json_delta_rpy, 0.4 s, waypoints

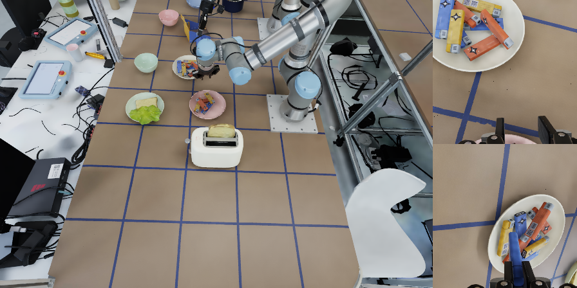R 524 -57 163, 26 47 -84, -15 88 45, 12. L 478 241 123, 0 -44 -90, -96 -26 12, 38. Camera 456 1138 999, -4 -49 -87, -100 -1 5

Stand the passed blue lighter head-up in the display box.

{"right": {"position": {"x": 31.0, "y": -110.0, "z": 4.6}, "rotation": {"roll": -18.9, "pitch": -1.1, "yaw": 8.0}, "grip": 0.00}, "left": {"position": {"x": -26.8, "y": 96.4, "z": 2.5}, "rotation": {"roll": 18.3, "pitch": 2.3, "yaw": 15.0}}}
